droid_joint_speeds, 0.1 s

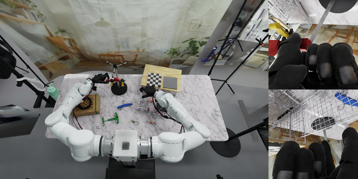R joints -61 -38 42 -99 -29 -6 12, 485 -104 193, -12 73 -67, -97 -22 -7, 38, tips -5 -120 195, 15 -158 194, 11 -119 113, 15 -111 103, 21 -114 97. L joints 37 -35 -24 -72 -6 -23 -5, 580 196 256, -5 -85 -53, 100 -6 0, 15, tips -21 144 197, -16 155 197, -11 118 119, -7 115 105, 2 117 92. Camera -141 -50 1289, 52 2 -85, 2 -100 -1

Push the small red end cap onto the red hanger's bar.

[0.01, 0.11, -0.04, 0.01, -0.10, -0.13, 0.06, 0.59, 0.000, 0.000, 0.000, 0.000, 0.000, 0.000, 0.000, 0.000, 0.000, 0.000, 0.000, 0.000, 0.000, 0.000, 0.000, 0.00, 0.00, 0.00, 0.00, 0.00, 0.00, 0.00, 0.97, 0.000, 0.000, 0.000, 0.000, 0.000, 0.000, 0.000, 0.000, 0.000, 0.000, 0.000, 0.000, 0.000, 0.000, 0.000]
